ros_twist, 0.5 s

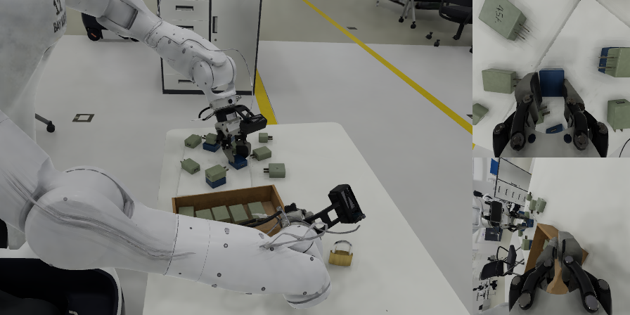R 543 -86 72, 28 88 -39, 38 -47 -79, 0. L 449 211 31, 22 -37 -90, -86 -52 1, 37. Camera 344 -656 612, 10 83 -55, 99 -12 0

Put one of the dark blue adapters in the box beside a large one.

right_twist: {linear: {x: 0.000, y: 0.000, z: 0.000}, angular: {x: 0.00, y: 0.00, z: 0.00}}
right_gripper: {position: 0.000}
left_twist: {linear: {x: -0.027, y: -0.103, z: 0.111}, angular: {x: 0.01, y: -0.01, z: -0.17}}
left_gripper: {position: 0.023}
